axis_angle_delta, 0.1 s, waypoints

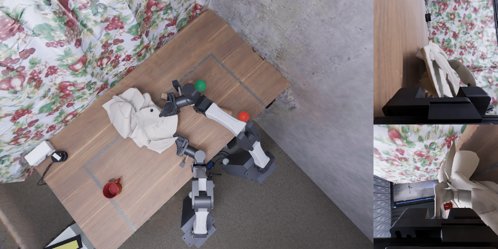R 559 -17 231, 49 85 -19, -14 -14 -98, 10. L 465 -7 83, 94 35 2, -1 -2 100, 28. Camera 312 47 1230, 13 -12 -98, -69 -73 0

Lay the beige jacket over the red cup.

right position: 0.1 -0.2 0.2; rotation: 0.03 0.71 0.70 0.3; gripper: 0.0
left position: 0.6 0.5 -0.7; rotation: 0.43 0.90 0.09 1.1; gripper: 0.0
